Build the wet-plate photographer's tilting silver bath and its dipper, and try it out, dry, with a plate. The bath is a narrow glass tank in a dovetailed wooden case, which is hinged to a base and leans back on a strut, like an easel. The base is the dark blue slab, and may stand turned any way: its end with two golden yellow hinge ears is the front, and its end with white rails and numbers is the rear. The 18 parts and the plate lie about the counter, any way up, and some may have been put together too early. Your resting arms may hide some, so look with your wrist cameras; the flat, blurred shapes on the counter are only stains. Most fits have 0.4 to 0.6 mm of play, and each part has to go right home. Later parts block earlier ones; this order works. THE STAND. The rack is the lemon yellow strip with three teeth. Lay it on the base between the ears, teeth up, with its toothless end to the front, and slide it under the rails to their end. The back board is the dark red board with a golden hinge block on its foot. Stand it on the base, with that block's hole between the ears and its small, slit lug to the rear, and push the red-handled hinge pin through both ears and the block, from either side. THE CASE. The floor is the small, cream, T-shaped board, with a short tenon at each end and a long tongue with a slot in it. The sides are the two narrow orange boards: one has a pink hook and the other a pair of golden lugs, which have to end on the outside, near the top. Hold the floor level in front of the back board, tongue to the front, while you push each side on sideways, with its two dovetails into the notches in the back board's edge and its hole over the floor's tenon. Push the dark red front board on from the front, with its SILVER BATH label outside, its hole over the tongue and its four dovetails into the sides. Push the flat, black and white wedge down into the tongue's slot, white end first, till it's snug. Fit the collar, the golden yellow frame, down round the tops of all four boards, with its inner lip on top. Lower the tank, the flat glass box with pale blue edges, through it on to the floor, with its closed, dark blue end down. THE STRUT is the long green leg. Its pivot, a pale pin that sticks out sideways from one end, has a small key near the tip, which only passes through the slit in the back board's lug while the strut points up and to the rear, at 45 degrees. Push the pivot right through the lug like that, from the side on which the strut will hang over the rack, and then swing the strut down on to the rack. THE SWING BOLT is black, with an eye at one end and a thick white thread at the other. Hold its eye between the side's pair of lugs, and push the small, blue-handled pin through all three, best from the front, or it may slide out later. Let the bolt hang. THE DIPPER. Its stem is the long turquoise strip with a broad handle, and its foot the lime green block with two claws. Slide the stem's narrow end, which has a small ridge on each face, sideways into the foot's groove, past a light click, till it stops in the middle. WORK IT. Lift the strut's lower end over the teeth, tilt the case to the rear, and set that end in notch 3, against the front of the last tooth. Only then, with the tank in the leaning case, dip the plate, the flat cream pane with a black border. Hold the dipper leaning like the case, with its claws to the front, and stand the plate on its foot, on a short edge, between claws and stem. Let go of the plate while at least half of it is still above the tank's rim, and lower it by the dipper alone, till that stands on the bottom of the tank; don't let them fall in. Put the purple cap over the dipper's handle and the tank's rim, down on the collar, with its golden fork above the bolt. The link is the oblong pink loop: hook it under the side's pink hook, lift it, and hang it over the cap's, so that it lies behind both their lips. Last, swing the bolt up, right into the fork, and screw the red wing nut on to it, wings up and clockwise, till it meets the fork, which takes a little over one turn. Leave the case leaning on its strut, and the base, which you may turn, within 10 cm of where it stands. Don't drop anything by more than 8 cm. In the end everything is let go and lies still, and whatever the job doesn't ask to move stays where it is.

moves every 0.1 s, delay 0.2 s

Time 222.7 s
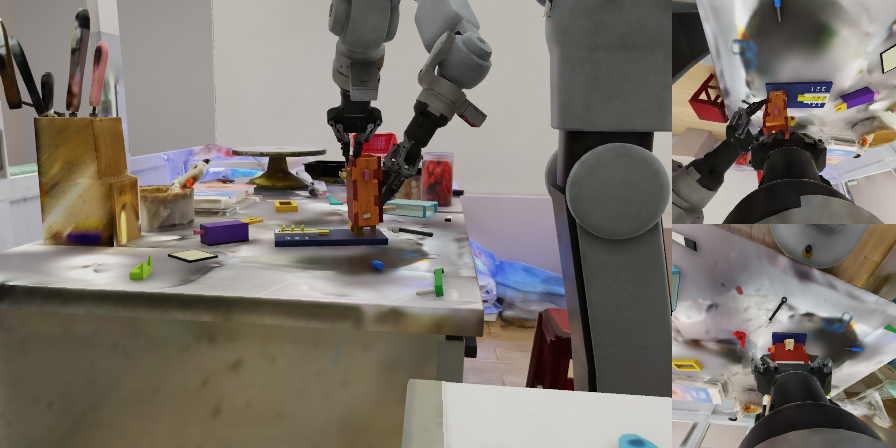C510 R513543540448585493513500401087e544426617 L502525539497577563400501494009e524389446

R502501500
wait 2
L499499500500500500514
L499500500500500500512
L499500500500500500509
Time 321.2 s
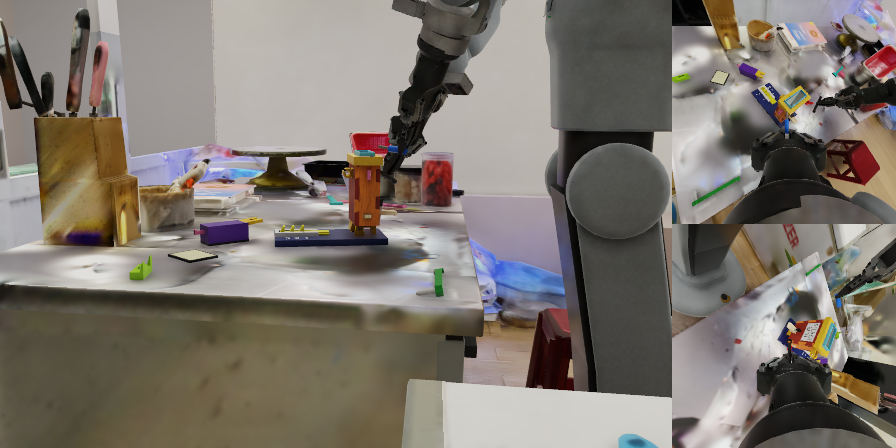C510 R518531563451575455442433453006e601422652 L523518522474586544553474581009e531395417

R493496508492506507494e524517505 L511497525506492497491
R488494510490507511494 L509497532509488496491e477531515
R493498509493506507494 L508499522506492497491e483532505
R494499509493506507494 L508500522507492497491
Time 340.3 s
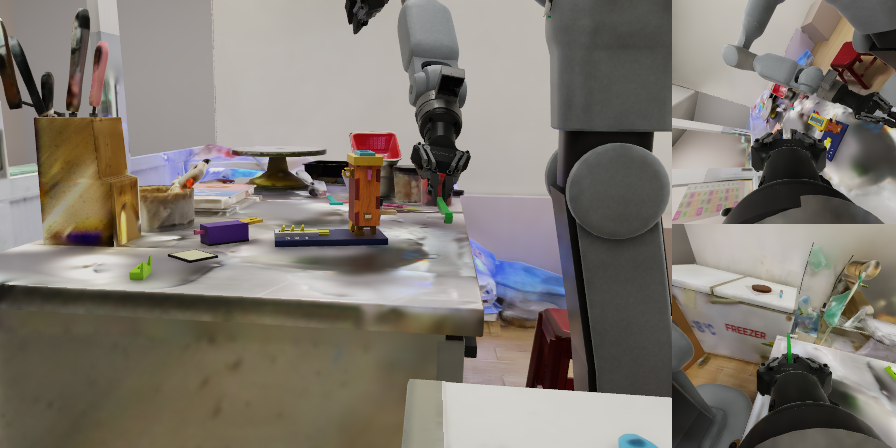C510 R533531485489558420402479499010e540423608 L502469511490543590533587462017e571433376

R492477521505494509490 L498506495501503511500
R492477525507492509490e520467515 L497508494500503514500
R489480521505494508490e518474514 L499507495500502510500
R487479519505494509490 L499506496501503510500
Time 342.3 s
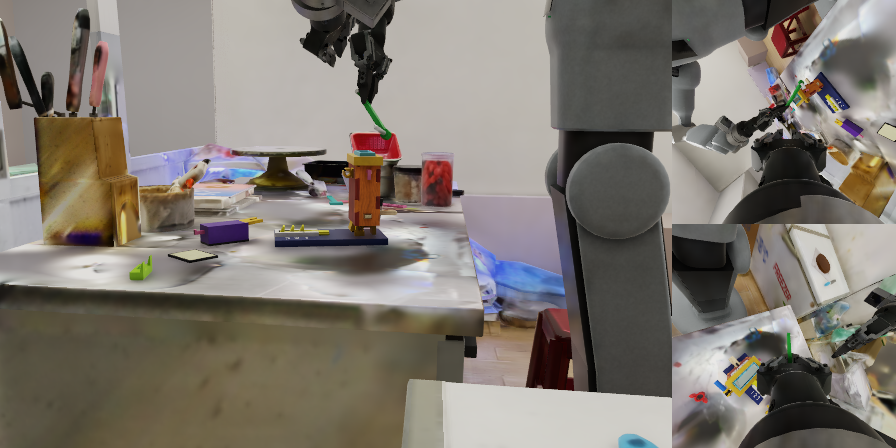C510 R505497515492584446450450429010e561382610 L495483501512536593438576479017e560428380

R479487496504493506490 L497507498502505509500e490491506
R485491495504494504490 L498506499501503507500
R487492495504494504490 L498503501502503507500
R486492495503494504490e493508499 L499503500502503506500
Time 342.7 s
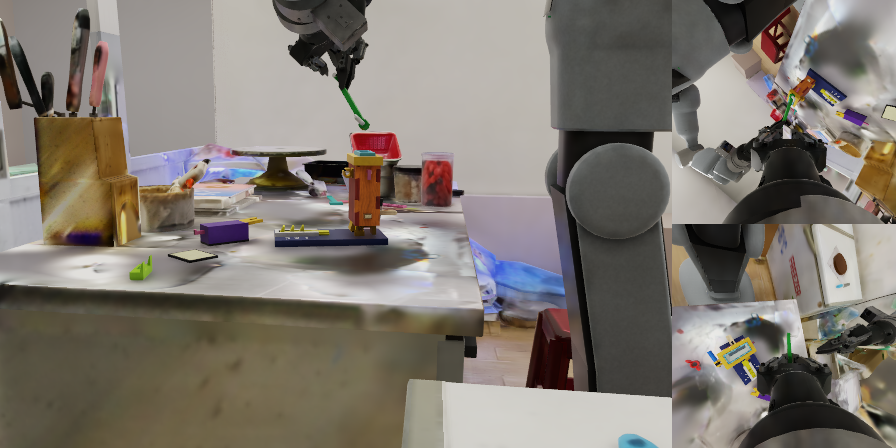C510 R497492514492587452466453419010e558382606 L493486500514534593425565488017e554425383

R490493496502495503490e493511505 L499503500501503505500
R491493495500497502490 L499502500501502504500
R493494497501498502490 L500501501501502504500
R494496499501498502490 L500501501501501503500
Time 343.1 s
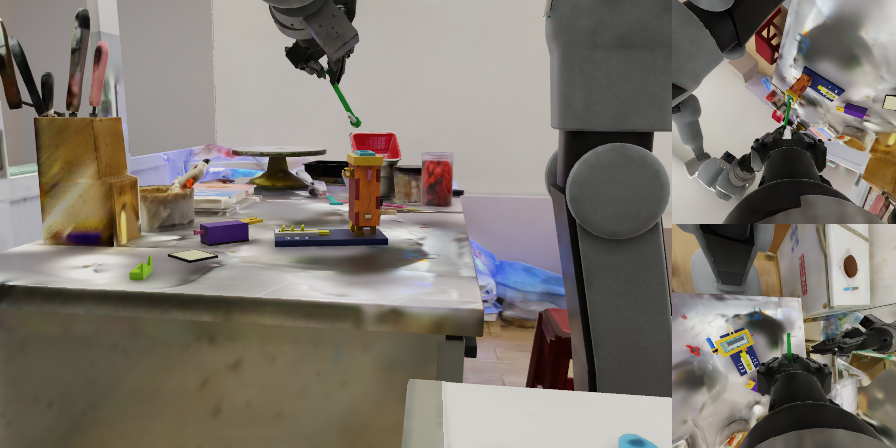C510 R494490512492589454473454415010e556384604 L493487500515534593421560491017e553425384

R496497499e496510507 L500502502502503505500
R497497499e496512510 L500503503503505509500
R498498499 L499504503502505510500
R498498500 L499502502502503507500
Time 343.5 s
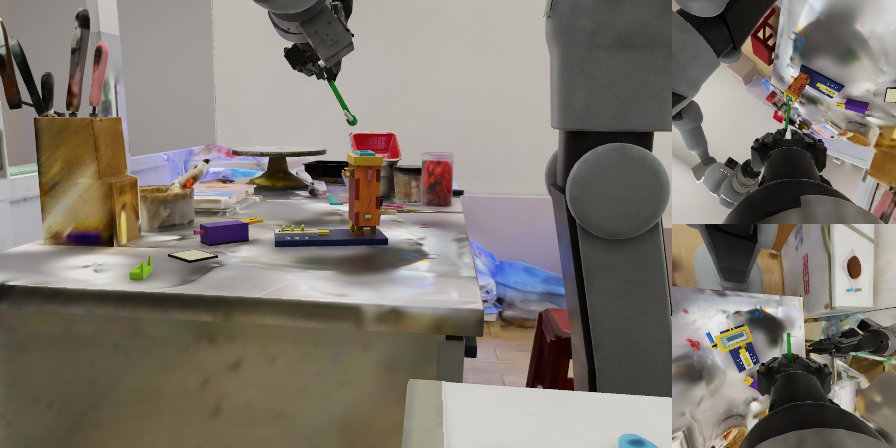C510 R493490512492589455475455414010e555385605 L493488501517533593416554496017e552425385

R498498501 L500500501501501503500
R498498501
R498498500
hold
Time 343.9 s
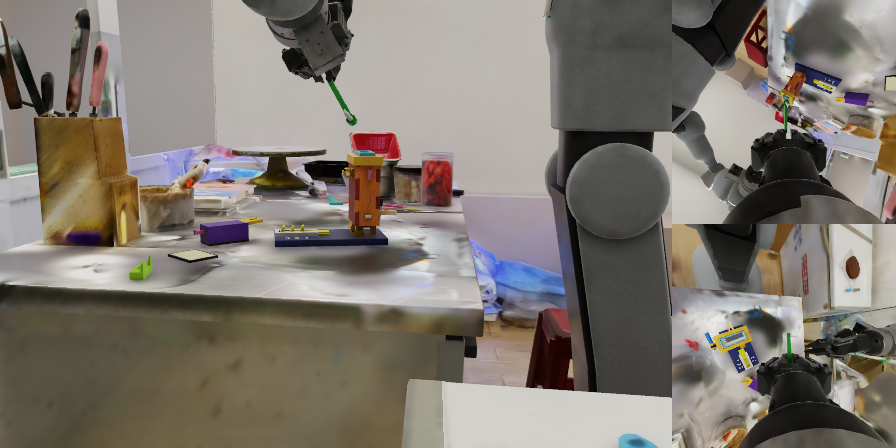C510 R493489512492589455475454415010e555386606 L493489502517533593413548499017e551425386

hold
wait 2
L500502505502503498500
L500505509503506497500
L500508513501504498500
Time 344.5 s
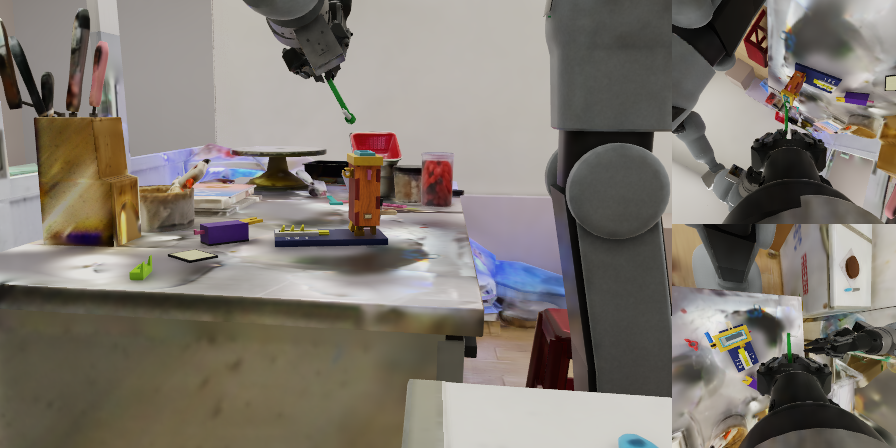C510 R493489512492589455475454415010e555386606 L493488502519531593413549502017e549425387

L500506513
L502503512
L503502509
L502502507
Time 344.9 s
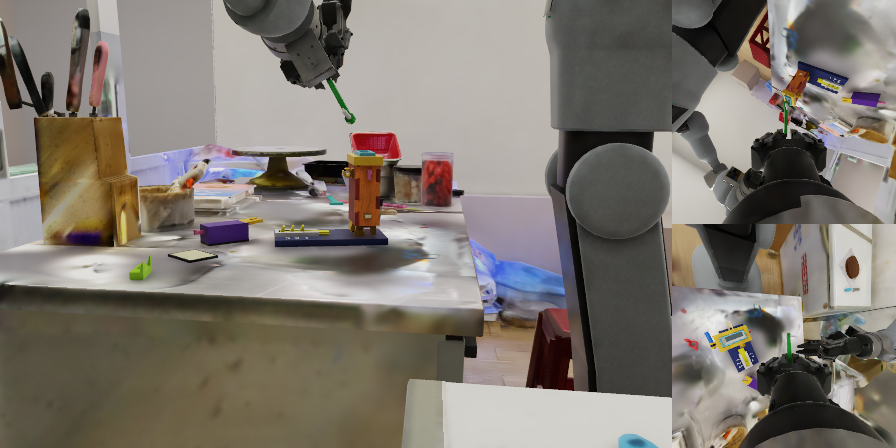C510 R493489512492589455476454415010e555386606 L494491507523530593414551505017e544425390

L502502507
L502501508
L502501508
L502501505
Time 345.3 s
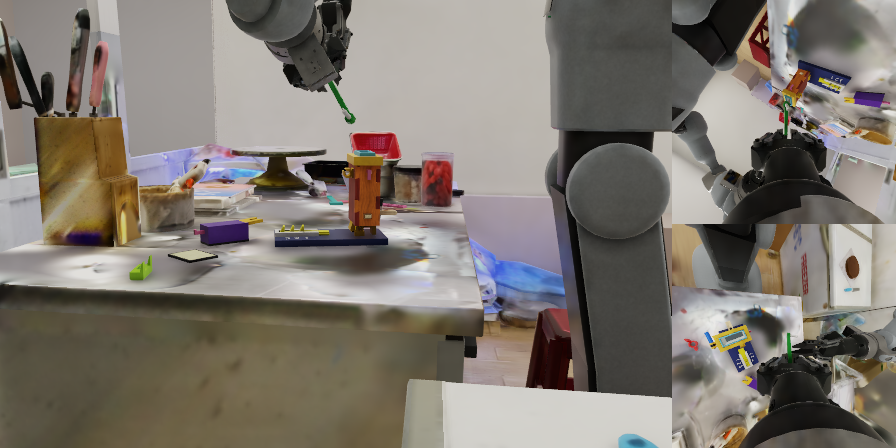C510 R493489512492589455475454415010e555386606 L494492510523530593414551505017e542425391

L502501504
L502501506
L502501506
L501500503501500500482
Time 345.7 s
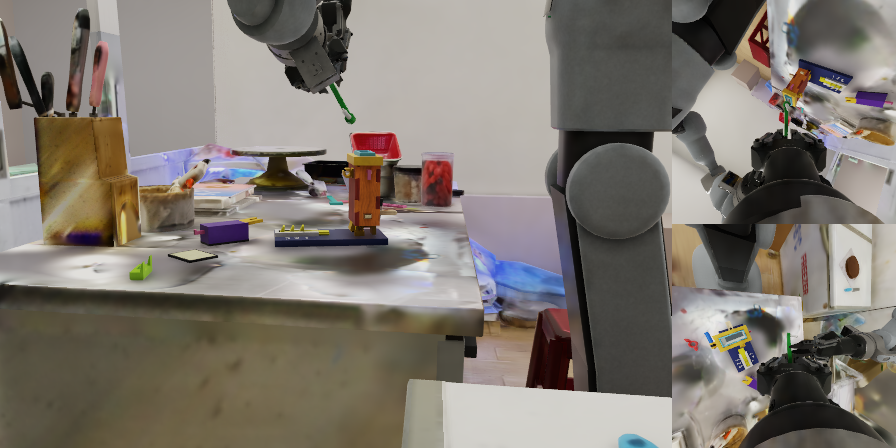C510 R493489512492589455475454415010e555386606 L495492511523530593414551505017e542425392

L500500501500500500482
L500500501500500500490
L500500501500500500492
L500500501500500500492
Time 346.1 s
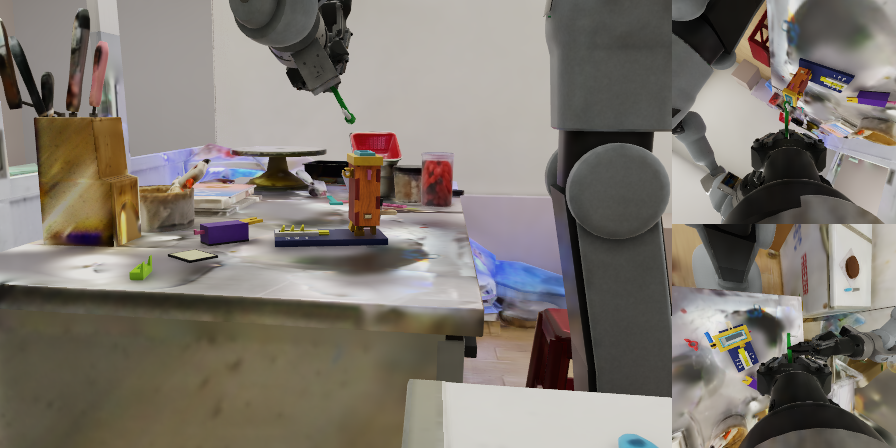C510 R492489512492589455475454415010e555386606 L495492512523530593414550505008e541425392

L500500501500500500492
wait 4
R500500500500500500514
R500500500500500500510
R500500500500500500508
Re498507506
R501493504e501506510
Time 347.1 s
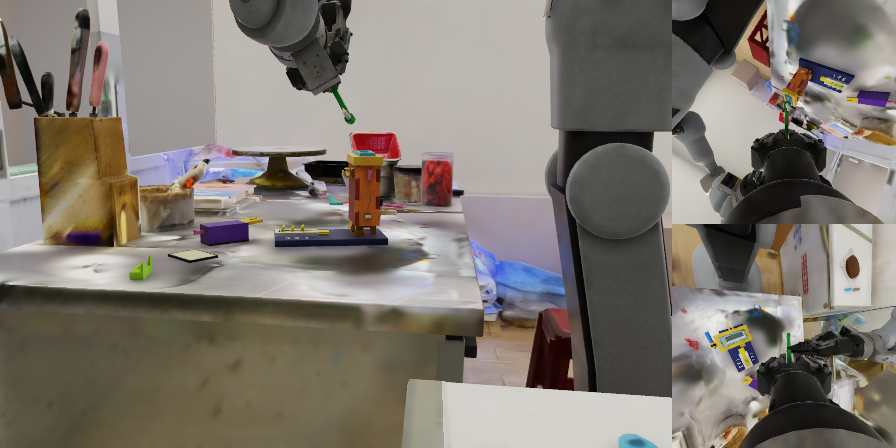C510 R492489512492589455475454414019e555387607 L495492512523530593414550505008e541425392

R501487507
R502476512
R502469516
R500478510
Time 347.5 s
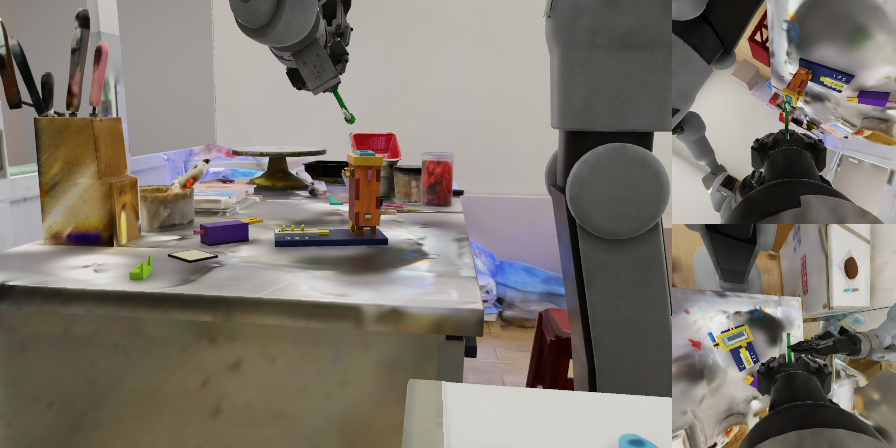C510 R493485515493589455475454415019e557387610 L495492512523530593414550505008e541425392

R500492503e502503507
Re499506505
hold
hold
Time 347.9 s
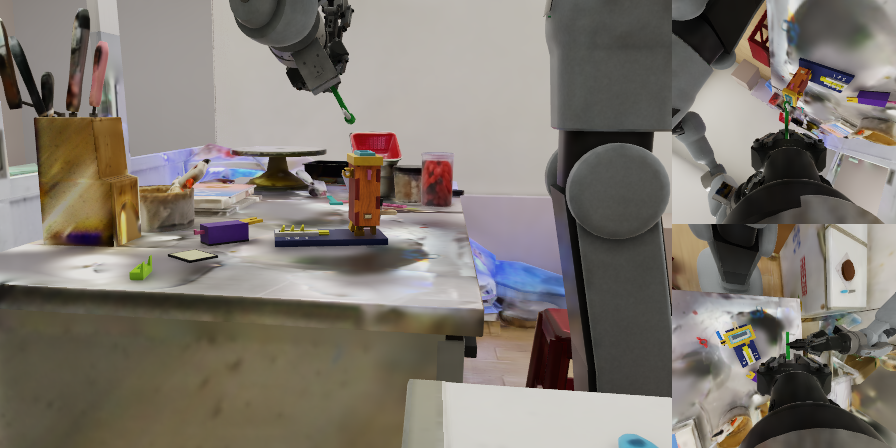C510 R493479517492589454475454415019e560386612 L495492512523530593414550505008e541425392

R501501501
hold
hold
hold
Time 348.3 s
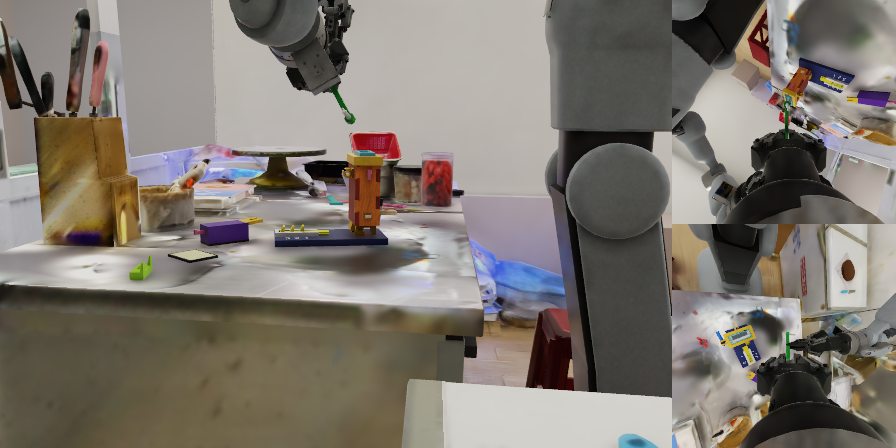C510 R493479517492589455475454415019e560386613 L495492512523530593414550505008e541425392

R498508506501506496500
R496516512501513492500
R493524518502515490500
R493527520502515490500
R492529521502514492500
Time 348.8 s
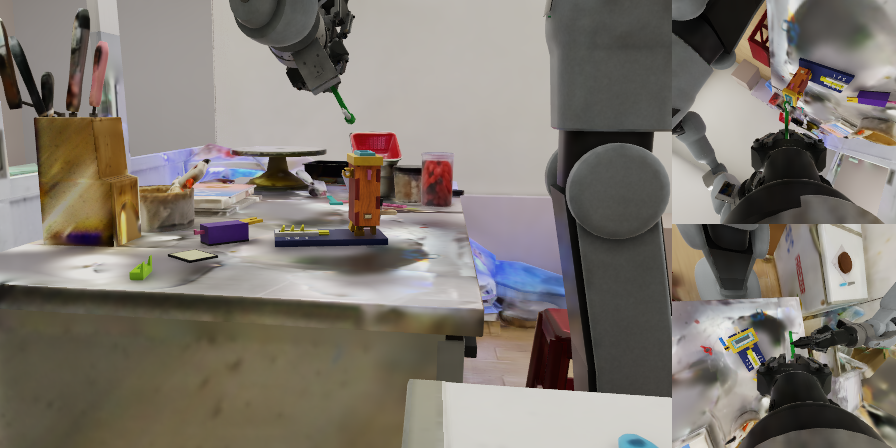C510 R492486522494590457456459420019e558388613 L495492512523530593414550505008e541425392

R492530522502513493500
R493524518501510494500
R493524519501510494500e493515506 L496503507503496498492
R492526521502511494500 L492505514506492496492
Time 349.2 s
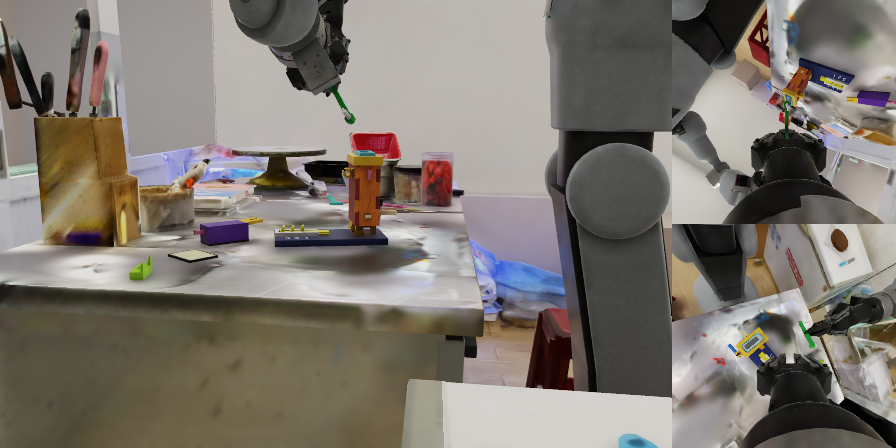C510 R490497530496592460440466428019e555393614 L494492513522529593414551504008e541426392

R493527520501511494500 L494509515506491496492
R492526520501510494500 L492508521507492496492
R491528522502511494500 L489509526507492495492
R491528522502511495500 L488511525506492496492
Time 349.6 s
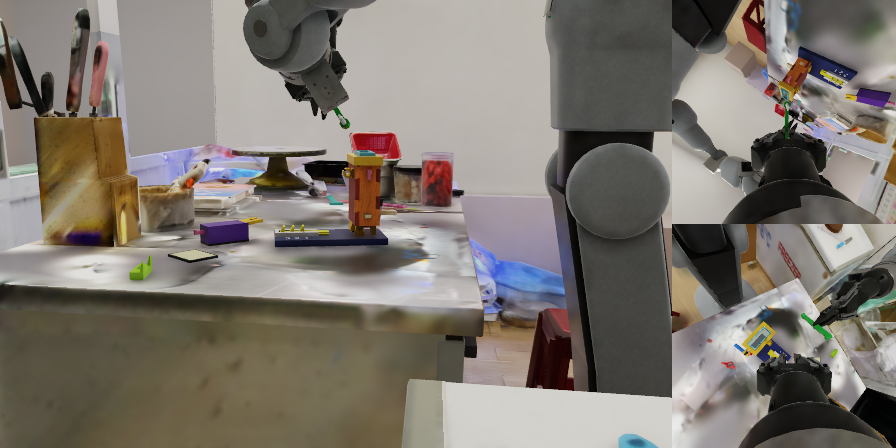C510 R488506537498593462429472435019e553398615 L491494519512519597417555499008e539429394

R492528521502510495500 L487512525507491496492
R492528521502511494500 L486514528507491496492
R492527521502511495500 L488515529507493496492e476511526
R492527521502511495500e493520503 L489515527507493496492e476510528
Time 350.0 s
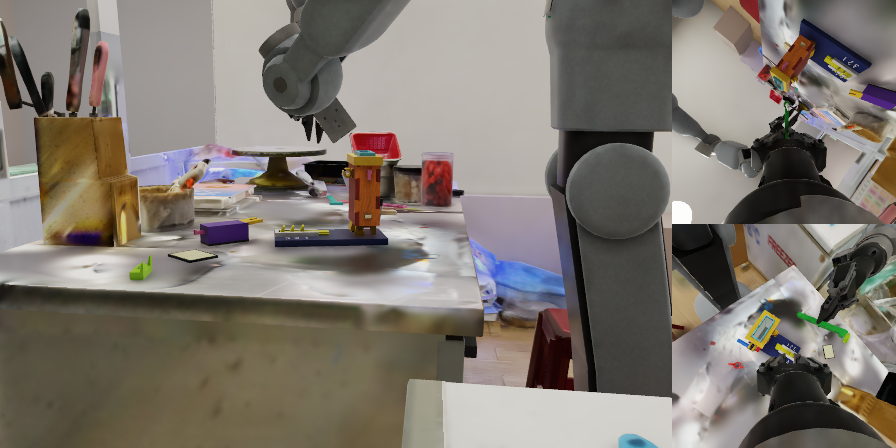C510 R485517546500594465418480447019e550404615 L485499530499509600421561494008e532435400

R492529521502513494500e493522503 L492519525507492496492
R492524518502511495500 L495518519505493496492
R492523518502512495500 L498516518506494496492e485515523
R492524518503514494500 L498513518508493497492e485515526
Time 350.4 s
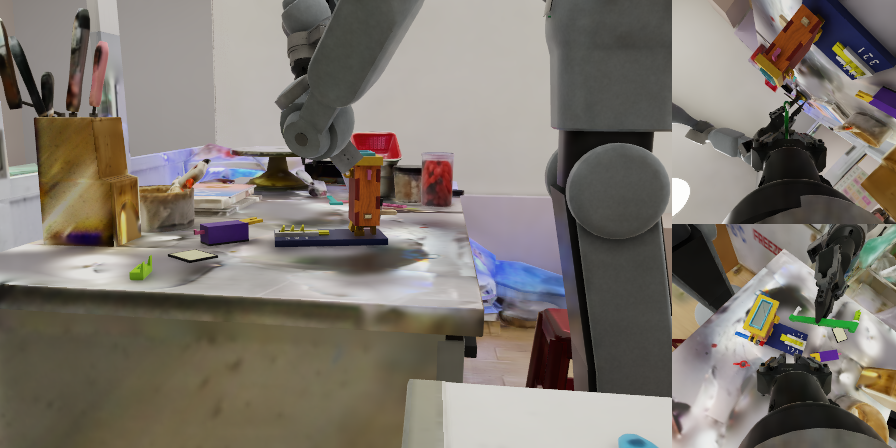C510 R483528554502595468409488460019e548411616 L482505540489499599425566492008e524442410

R495518514502509495500 L504515512504497497492
R495514510502510496500 L505514507503497497492
R494514511503513495500 L502511507504495498492
R497512509503509496500 L507510508503498498492e493508515
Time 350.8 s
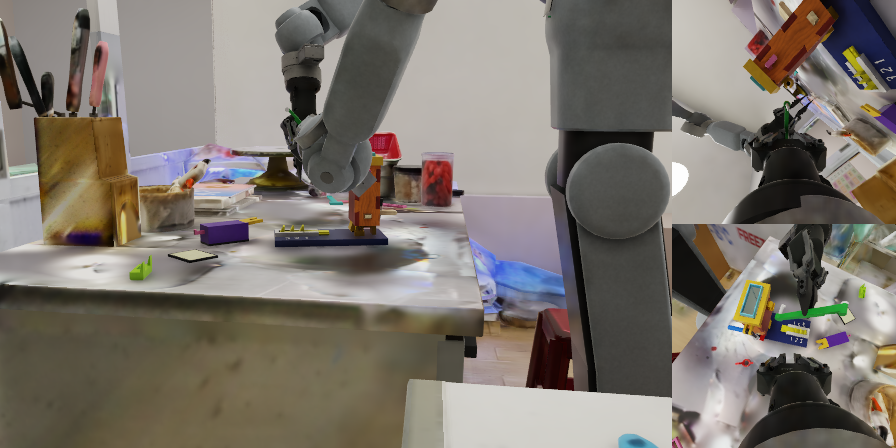C510 R481535559504595470403496476019e545416615 L480509545480491598428569492008e521447417

R497505504501503499500 L507507503e493500513
R498500500 L508507501500500501492
L508509500500499500492
L507506501
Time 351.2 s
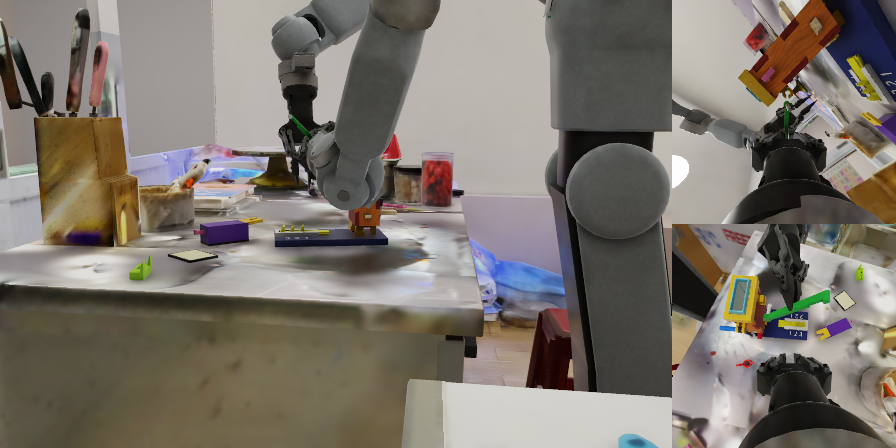C510 R480538561505596472401500483019e544418615 L483513547478488597429571493008e519450421

L506504501e495498508
L505504501e495496510
L507504502
L505504500
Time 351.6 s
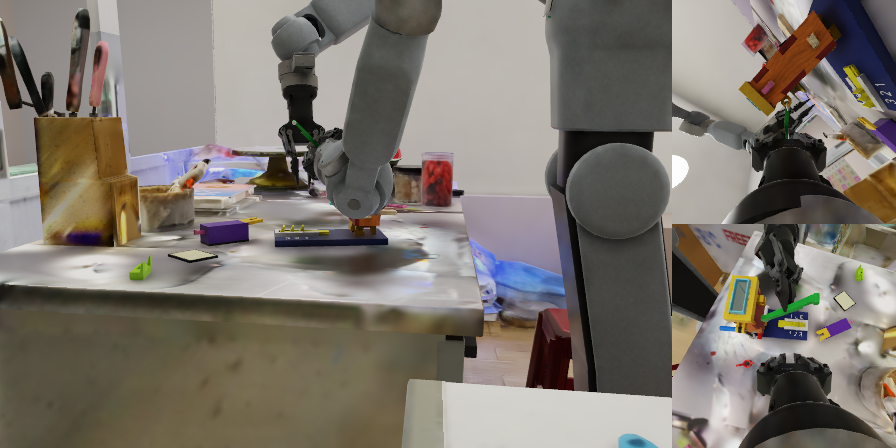C510 R480538561505596471401500483019e544418615 L486515547477488597430571492008e519451422

L505503500
L506504501
L506503501
L504503501e497498507
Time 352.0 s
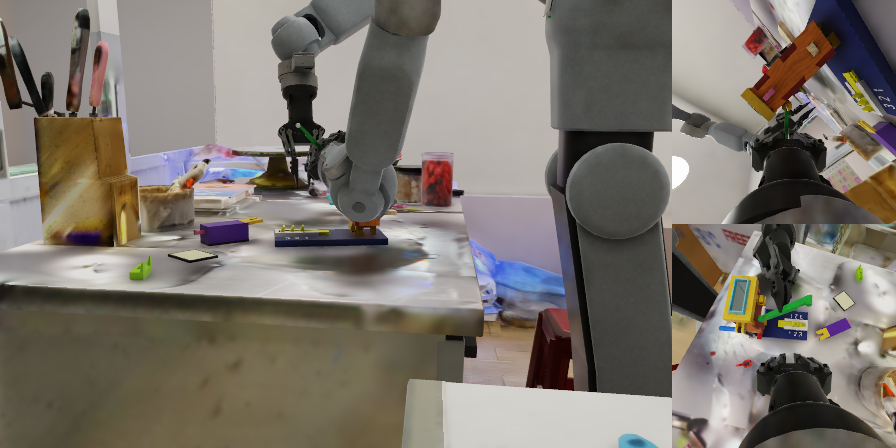C510 R480538561505596471401500483019e544418614 L487516547477488597430571492008e518451423

L502501501e497497506
hold
hold
hold
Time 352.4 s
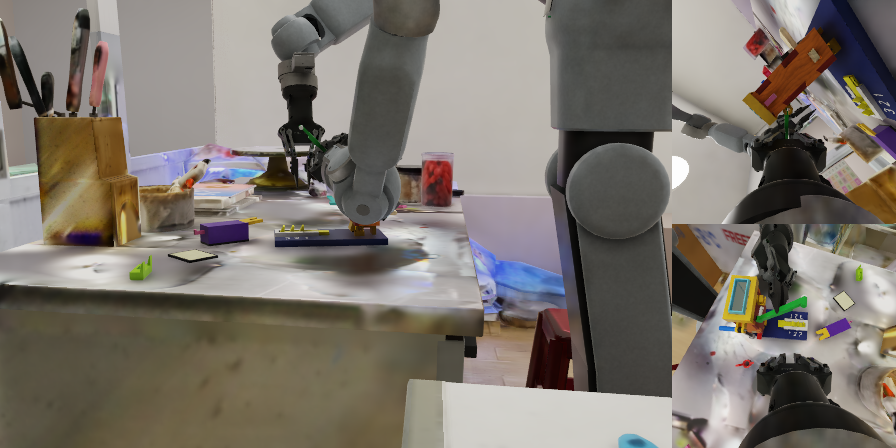C510 R480538561505596471401500483019e544418614 L488516547477488597430571493008e517450424

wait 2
L501501498498500501492
L503501496497499501492
L502500496
L502500498
L501500498
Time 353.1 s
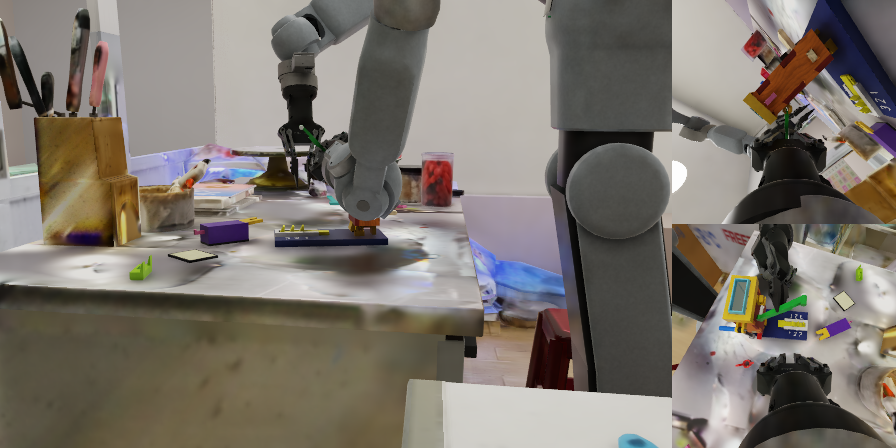C510 R480538561505596471401500483019e544418614 L488517546477490597429570490008e517449424

L501500497
L501500497
L501500498
L501499498
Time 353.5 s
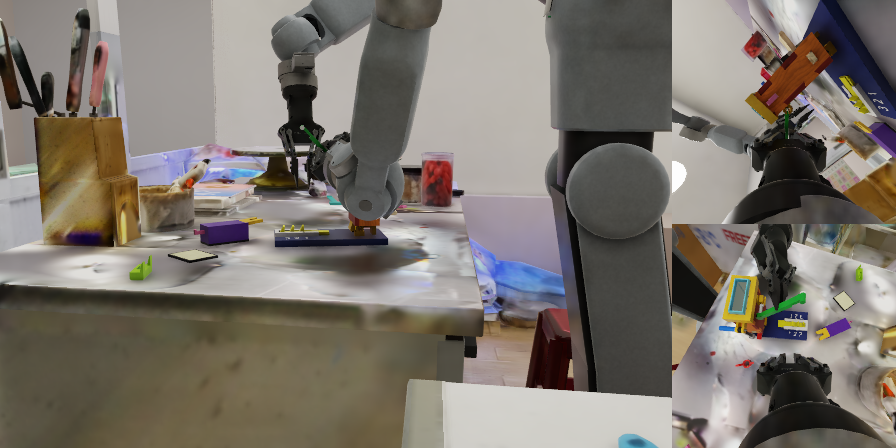C510 R480538561505596471401500483019e544418614 L488517545476490597429570490008e518448423

L501499497
L501500496
L501500495
L501500495
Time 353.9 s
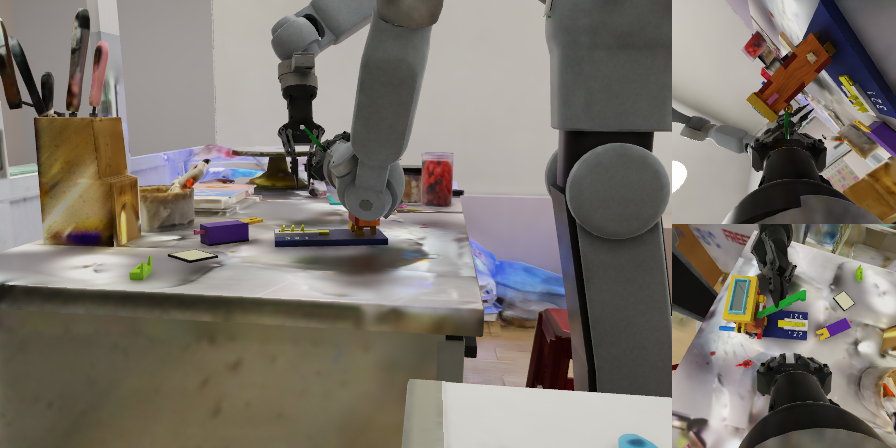C510 R480538561505596471401500483019e544418614 L488517544477490597429570490008e518448422

L501500495
L502500495
L501500495
L501500495
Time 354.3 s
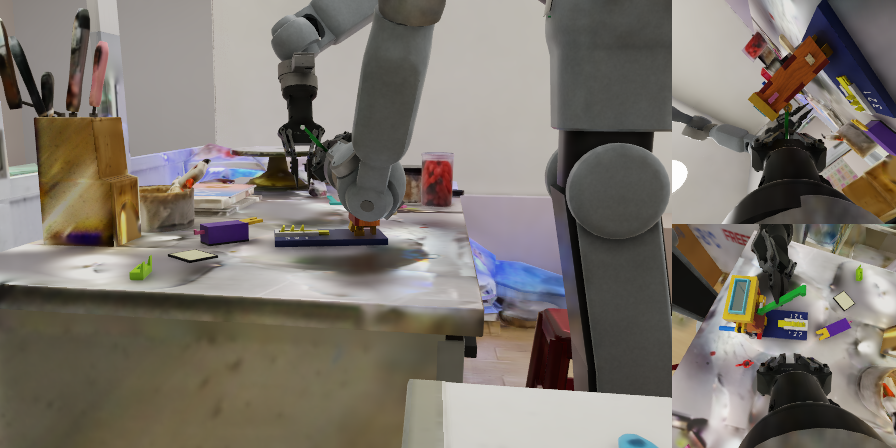C510 R480538561505596471401500483019e544418614 L489517542476490597429570490008e519448421

L501500495
L501500495
L502500495
L501501496
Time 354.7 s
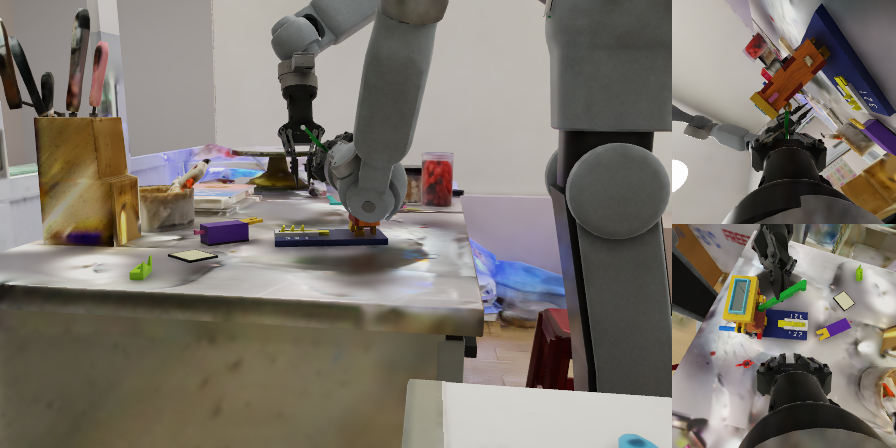C510 R480538561505596471401500483019e544418614 L489517540476490597429570490008e519448420

L501501497
L500501497
L500501496
L500501498
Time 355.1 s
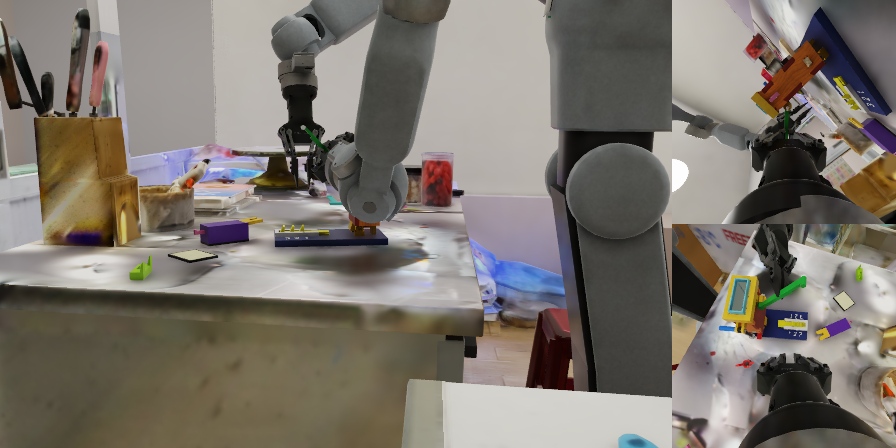C510 R480538561505596471401500483019e544418614 L489517539477490597429570490008e519447419

hold
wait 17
L497503499501500492493
L495506499502500485493
L494508499502500483493
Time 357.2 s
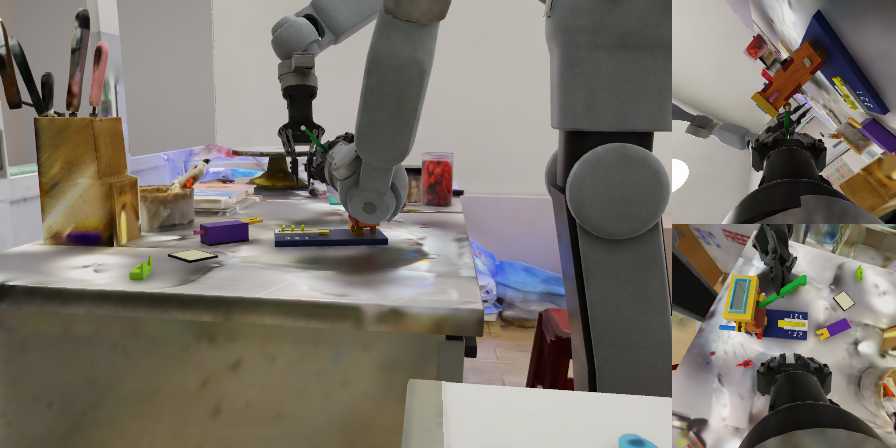C510 R480538561505596471401500483019e544418614 L489517538476491597433574491008e520448418

L494508500502500482493
L493509500502500482493e494495509
L492510500502500482493e491493515
L492510501502501483493
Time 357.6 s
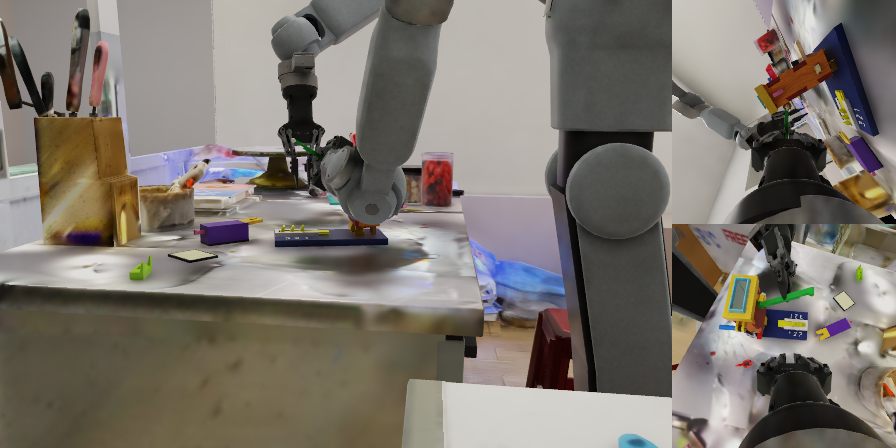C510 R480538561505596471401500483019e544418614 L486521538474494596456589493008e520448418

L492510501502501483493
L492511501502501483493e493496514
L493511502502501483493e491495518
L494511501502501483493
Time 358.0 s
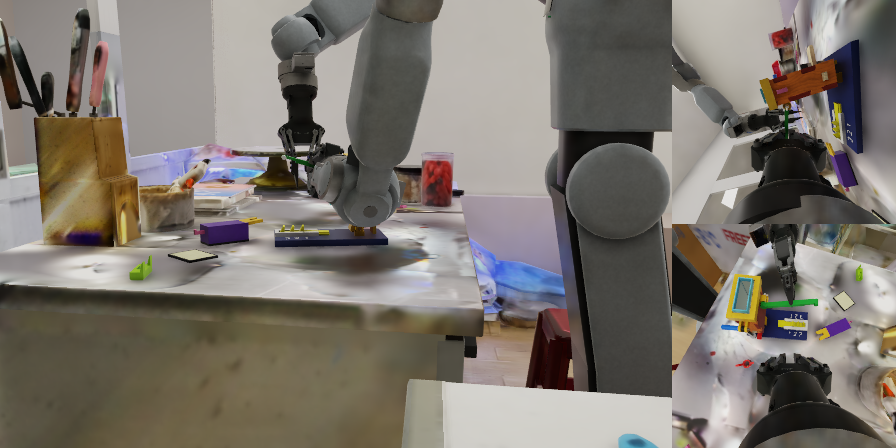C510 R480538561505596471401500483019e544418614 L483526538474499597484599497007e518447423

L493511500502500483493
L494512500502500483493e494497513
L495512501501500483493e493496517
L496511501501501483493
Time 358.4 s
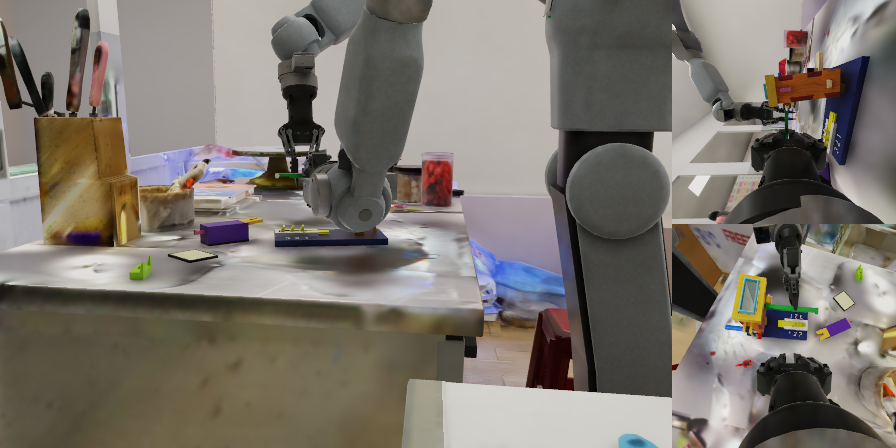C510 R480538561505596471401500483019e544418614 L480531538474502597508600500007e516446426

L496511500502500482493
L498511501502500482493
L501509502502500483493e494496515
L503507503502500483493e493494517
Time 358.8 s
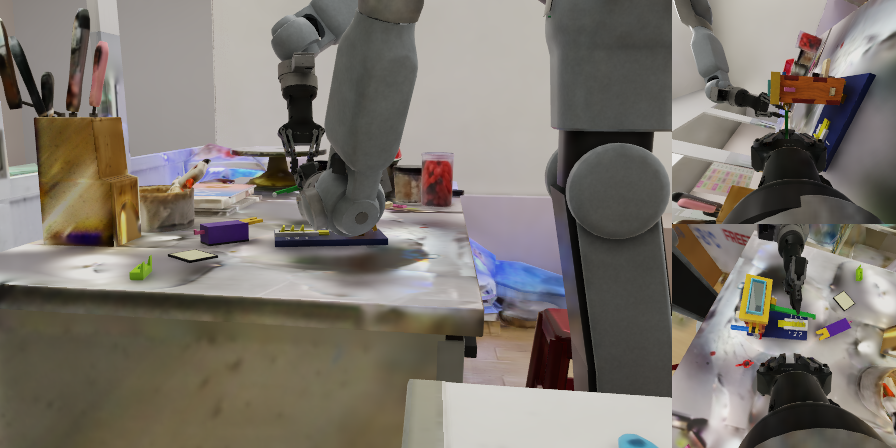C510 R480538561505596471401500483019e544418614 L479536538476507597535594502007e514446431

L506507502501501483493
L506507501502501483493
L506506502502500483493
L503503502501500490493
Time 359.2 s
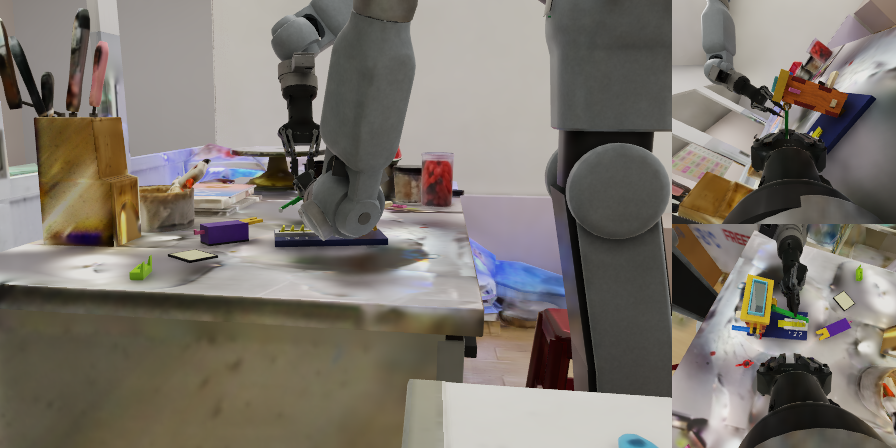C510 R480538561505596471401500483019e544418614 L482539538479510597558581504007e513445434

L501502502501501494493
L499503502501500493493e497499509
L497504501501500493493e497500509
L498504502501500493493
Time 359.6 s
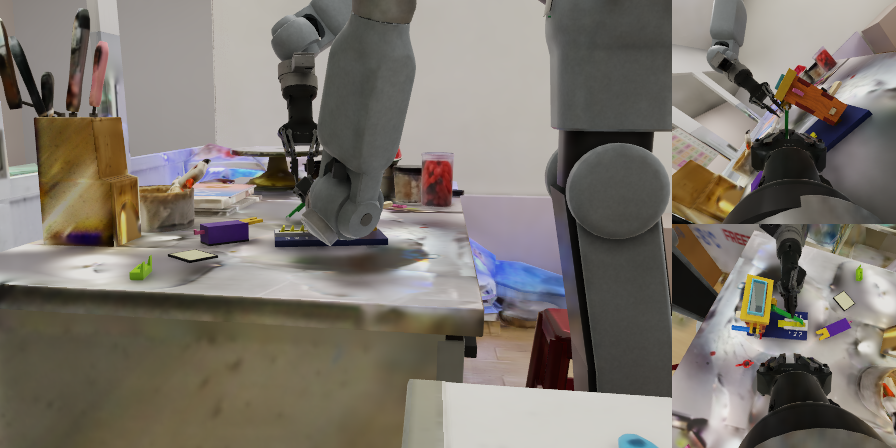C510 R480538561505596471401500483019e544418614 L482542538480512597569572506007e513446435

L496504501501500494493
L497504501501500495493
L496501500501499497493e508510482
L499499502
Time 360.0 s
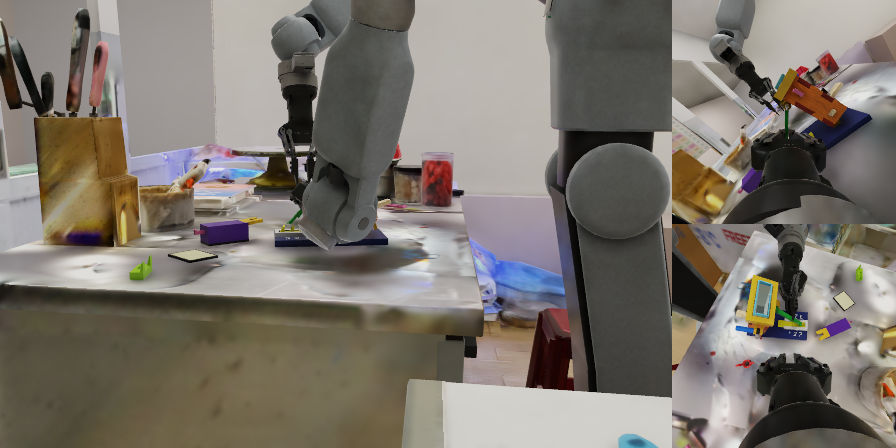C510 R480538561505596471401500483019e544418614 L481544538481513597576565506007e514448433

L500498502
hold
L500498501
L500498501
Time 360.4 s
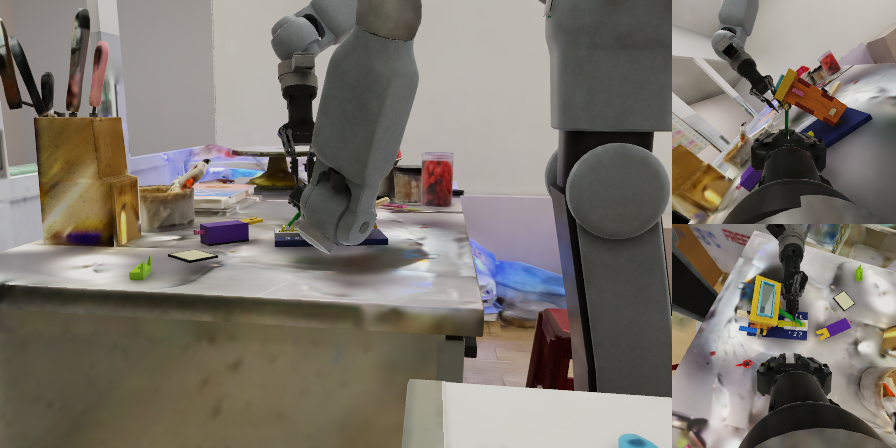C510 R480538561505596471401500483019e544418614 L482544538481513597576564506007e516451429

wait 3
L499500501
L499500501501501500493
L498501501e506510490
L497503498
L499502500
L499503501
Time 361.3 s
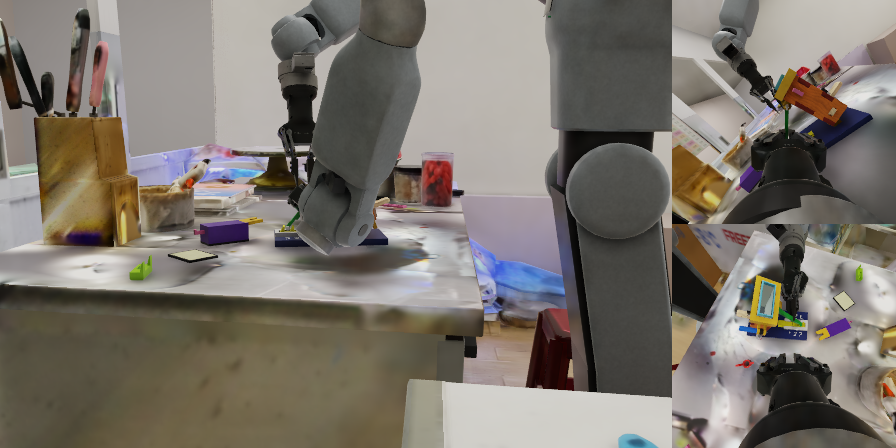C510 R480538561505596471401500483019e544418614 L481544538482512598576564506007e517453427

L499503500
hold
hold
hold
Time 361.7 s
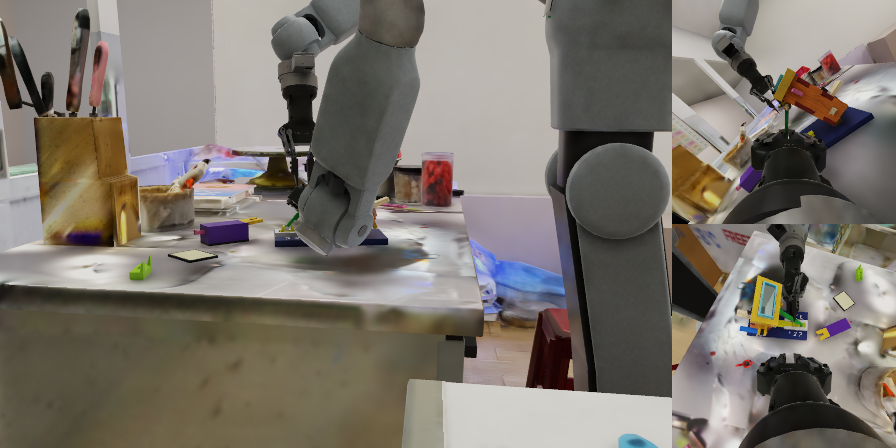C510 R480538561505596471401500483019e544418614 L481544539481512598576564506007e516453428

hold
L500500499499500500493
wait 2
L500502499e496496507
L500503499e495496509
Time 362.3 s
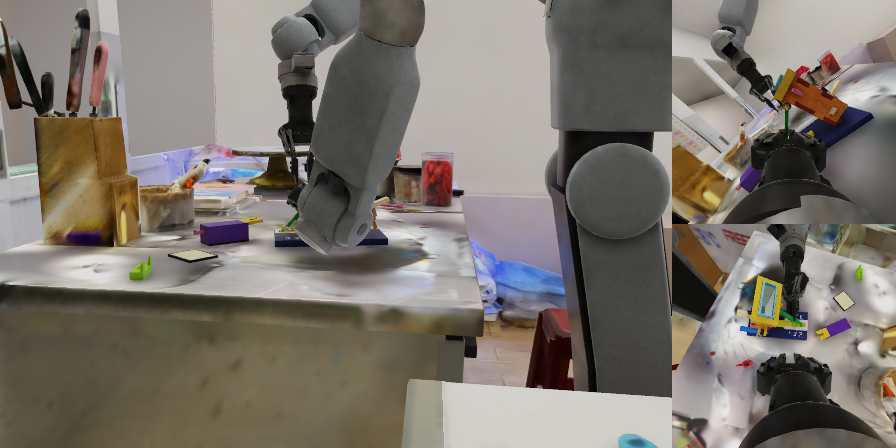C510 R480538561505596471401500483019e544418614 L481544539482513597576565506008e516452428

L500504500
L500503500e497497506
L500502500e497497506
L500502500e497496506
